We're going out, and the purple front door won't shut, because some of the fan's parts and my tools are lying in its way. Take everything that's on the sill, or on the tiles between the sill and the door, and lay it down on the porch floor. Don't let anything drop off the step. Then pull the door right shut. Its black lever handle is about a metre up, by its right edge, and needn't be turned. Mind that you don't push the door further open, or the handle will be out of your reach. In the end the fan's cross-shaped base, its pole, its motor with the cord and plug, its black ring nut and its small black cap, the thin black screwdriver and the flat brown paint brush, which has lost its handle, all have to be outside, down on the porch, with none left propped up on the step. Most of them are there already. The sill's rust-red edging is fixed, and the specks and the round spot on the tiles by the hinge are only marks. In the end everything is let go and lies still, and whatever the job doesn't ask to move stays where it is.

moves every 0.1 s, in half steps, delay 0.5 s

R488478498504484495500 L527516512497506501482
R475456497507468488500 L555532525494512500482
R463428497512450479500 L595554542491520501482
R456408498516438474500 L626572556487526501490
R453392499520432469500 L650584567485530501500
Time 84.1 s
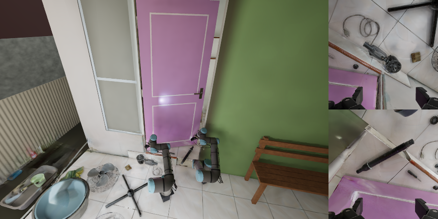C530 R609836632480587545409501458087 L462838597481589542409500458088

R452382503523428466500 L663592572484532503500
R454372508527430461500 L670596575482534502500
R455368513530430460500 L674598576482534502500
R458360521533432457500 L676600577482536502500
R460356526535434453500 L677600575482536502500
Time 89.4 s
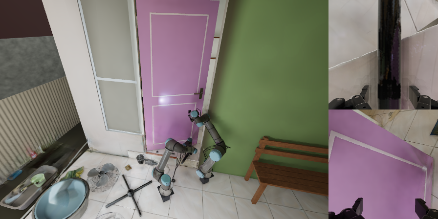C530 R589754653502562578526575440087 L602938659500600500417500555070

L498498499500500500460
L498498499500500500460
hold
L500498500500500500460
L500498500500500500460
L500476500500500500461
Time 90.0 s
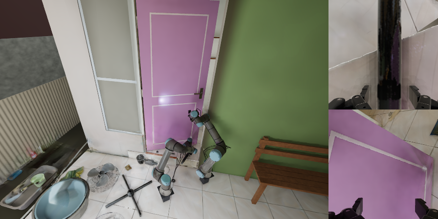C530 R589754653502562578526575440087 L602938659500600500417500555070

L500454500500500500461
L497416490500496500461
L496384481501492498490
L482386440501478498490
L469398401500464500490
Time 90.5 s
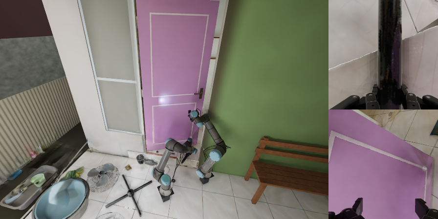C530 R589754653502562578526575440087 L602938659499600500417500555039

L455430363500452500490
L447458339498442499490
L442478326498436499490
L440490319498434499490
L437496316498432499490
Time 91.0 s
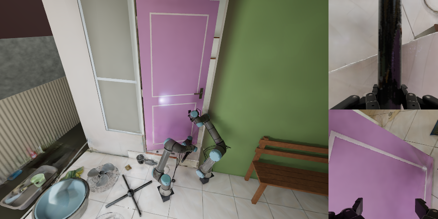C530 R589754653502562578526575440087 L601926656500600500414500552039

L438498314498432499490
L436500313500432500490
L436502313500432500490
L437512316498432499490
L437522316498432499490
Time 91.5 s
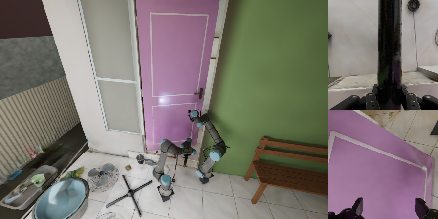C530 R589754653502562578526575440087 L592919630500600499402500521039

L442556331498438499490
L447586345498442499490
L459626382500456500490
L469654411500468500490
L480674445500480500490
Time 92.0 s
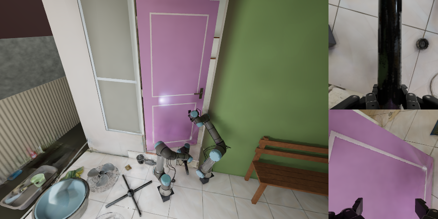C530 R589754653502562578526575440087 L582919602500600498401500485039

L487686467500488500490
L492692482
L495694490
L496678494
L497662497
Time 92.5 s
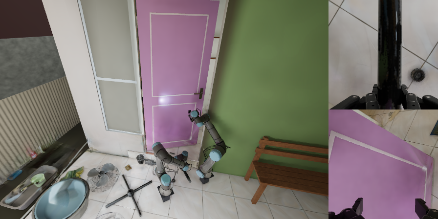C530 R589754653502562578526575440087 L576936583501600498408500462039

L497630497
L499606497
L499580497
L501564498
L503542499
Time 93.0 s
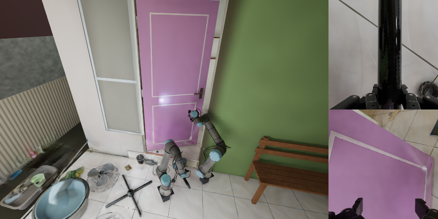C530 R589754653502562578526575440087 L575961581501600498409500459039

L503528499
L503516499
L502508501
L502504501
hold
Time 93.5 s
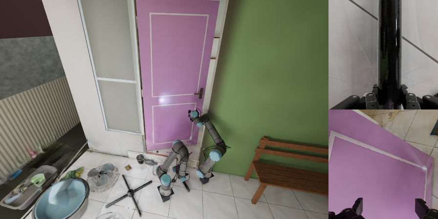C530 R589754653502562578526575440087 L574977581501600498409500459039

hold
hold
hold
hold
L500498500500500500520
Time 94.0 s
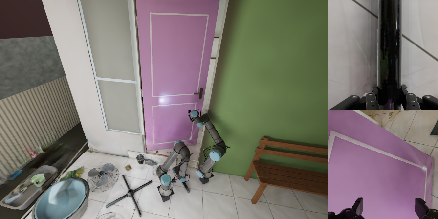C530 R589754653502562578526575440087 L574979581501600498409500459039

L500498500500500500520
L500498500500500500520
L500498500500500500520
L500464500500500500516
L500430500
L498380499
L498342499
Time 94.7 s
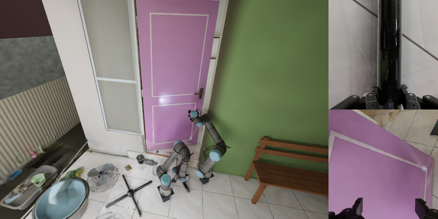C530 R589754653502562578526575440087 L575979581501600498409500459043

L496312499
L496296499
L493288508500498500500
L487286517500494500500
L473298548500486500500
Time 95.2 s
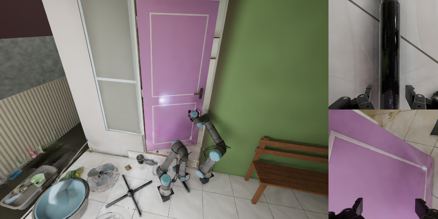C530 R589754653502562578526575440087 L575972581501600498409500459059

L463310576500476500500
L446346614500464500500
L434378646499456502500
L425418670499448502500
L419450687501444503500
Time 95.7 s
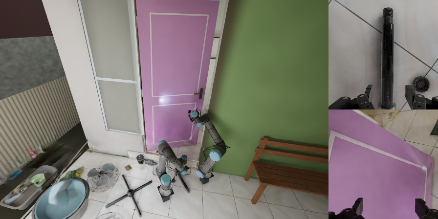C530 R589754653502562578526575440087 L575942582501600498409500458059

L413474696501442503500
L411490702501440503500
L410498703502438501500
L410500703502438501500
L410502703502438501500
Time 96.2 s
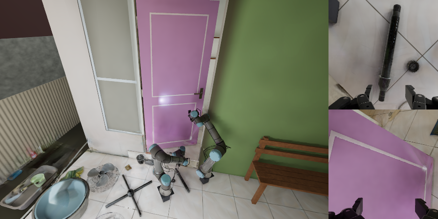C530 R589754653502562578526575440087 L566919602501600498420500440059

L410504705499438502500
L410512703499440502500
L411522702499440502500
L426548669499450502500
L439574633500460500500
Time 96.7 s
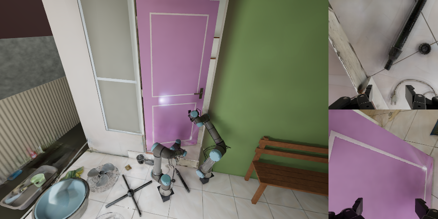C530 R589754653502562578526575440087 L555917629501600499440500420059

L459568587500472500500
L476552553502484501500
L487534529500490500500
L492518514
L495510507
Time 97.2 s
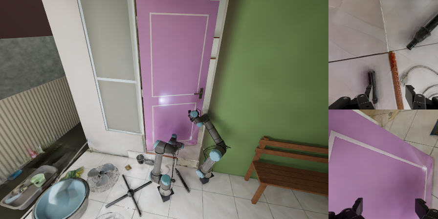C530 R589754653502562578526575440087 L543920658500600499467499406059

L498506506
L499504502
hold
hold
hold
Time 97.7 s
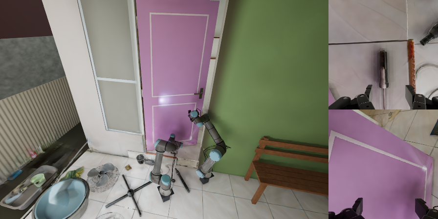C530 R589754653502562578526575440087 L539927667500600500476500403059

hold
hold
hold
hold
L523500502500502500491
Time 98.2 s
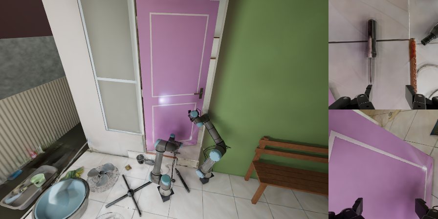C530 R589754653502562578526575440087 L539927667500600499476499403059

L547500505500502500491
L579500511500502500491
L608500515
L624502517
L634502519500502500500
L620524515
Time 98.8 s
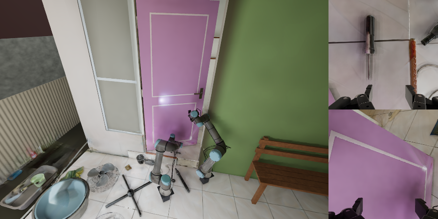C530 R589754653502562578526575440087 L540927667500600499476499403059

L604548514
L571562510
L545570506
L525564503
L512558502
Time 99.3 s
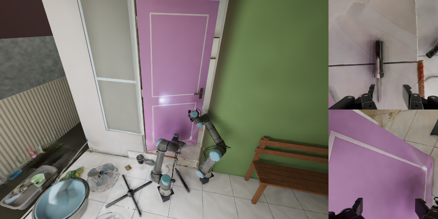C530 R589754653502562578526575440087 L555927669500600500475500403050

L506542500
L503528499
L503518499
L501510498
L501508498
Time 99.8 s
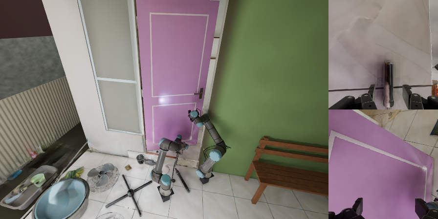C530 R589754653502562578526575440087 L565936671500600500475500403050

L500506500
hold
hold
hold
hold
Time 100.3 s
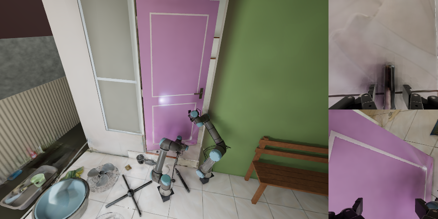C530 R589754653502562578526575440087 L565939671500600500475500403050

hold
hold
hold
L502498501500502500460
L503498499500502500460
